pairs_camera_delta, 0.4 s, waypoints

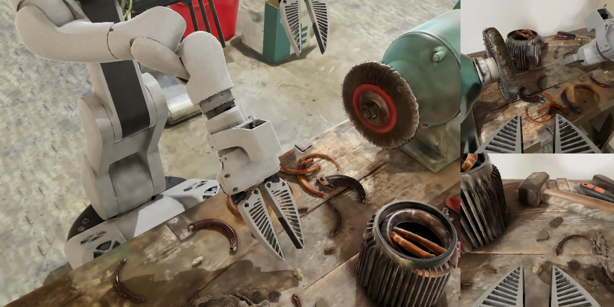R 92 149 903, 44 90 3, -81 41 -43, 32. L 155 -206 1078, 13 97 -21, -99 11 -11, 39. Base. Camera 770, 0 -73 -69

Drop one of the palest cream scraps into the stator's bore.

R: position x=+17 y=+34 z=+0 rotation rx=-0.4 ry=+0.5 rz=+0.1 grip=+1 | L: position x=+0 y=+0 z=+0 rotation rx=+0.1 ry=+0.0 rz=-0.1 grip=+1 | base forward=+0 left=+0 turn_left=+0.0
